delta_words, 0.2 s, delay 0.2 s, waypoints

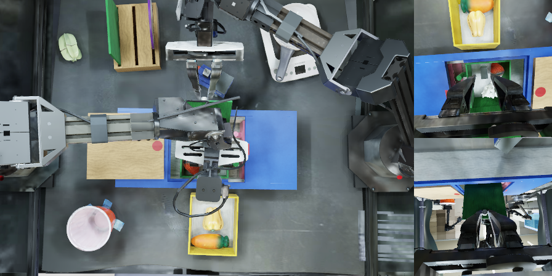R 0 669 125, -1 57 -82, 100 -2 -2, 13. L 15 763 -12, -1 94 -35, -100 1 4, 33. Camera 848, 1 100 6, 100 -1 0

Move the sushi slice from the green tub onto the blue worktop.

R right 1 up 2 away 1 tipleft 1 close 13 L left 3 up 2 near 1 tipnear 1 close 1
